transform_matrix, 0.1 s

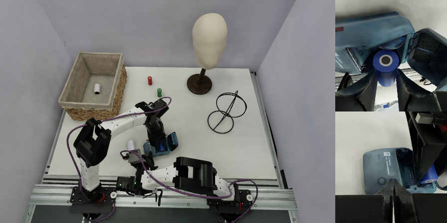R 184 60 57, 98 -3 -20, 6 -89 45, 0. L 221 6 63, -11 -25 -96, 22 -95 23, 26. Camera -134 -28 991, 51 1 -86, 2 -100 0
right matrix: 0.193 0.059 0.979 0.184 0.448 -0.893 -0.034 0.060 0.873 0.445 -0.199 0.057; gripper: 0.000
left matrix: 0.969 0.221 -0.110 0.221 0.188 -0.949 -0.254 0.006 -0.161 0.226 -0.961 0.063; gripper: 0.026

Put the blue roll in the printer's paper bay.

right matrix: 0.282 0.106 0.954 0.179 0.462 -0.886 -0.039 0.056 0.841 0.451 -0.299 0.028
left matrix: 0.965 0.226 -0.133 0.221 0.191 -0.953 -0.234 0.006 -0.180 0.200 -0.963 0.046; gripper: 0.010
